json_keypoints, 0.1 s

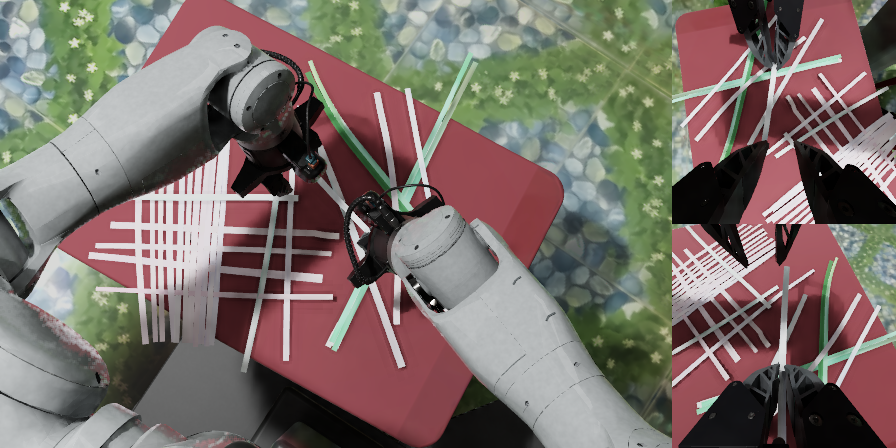R 318 104 77, 8 41 -91, 98 -22 -1, 7. L 320 230 115, -3 -26 -97, -99 12 0, 29. Camera 127 36 1172, 16 11 -98, 56 -83 0
{"right": {"points": [308.7, 55.5, 186.1, 305.0, 107.2, 77.1, 331.7, 101.4, 76.8]}, "left": {"points": [323.6, 260.3, 231.4, 295.5, 232.7, 115.4, 344.5, 226.8, 115.4]}}

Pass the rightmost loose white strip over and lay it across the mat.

{"right": {"points": [305.1, 61.8, 191.0, 303.0, 113.1, 82.0, 324.3, 109.3, 81.9]}, "left": {"points": [338.5, 241.3, 232.2, 308.9, 215.1, 116.2, 358.3, 207.0, 116.2]}}
